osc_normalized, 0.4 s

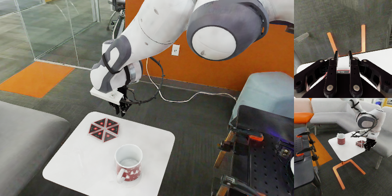R 665 -159 21, -3 -1 -100, -100 9 3, 26. Camera 312 412 632, 29 -73 -61, -91 -40 5

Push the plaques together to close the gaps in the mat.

[0.003, 0.053, -0.004, 0.006, 0.004, 0.001, 0.40]
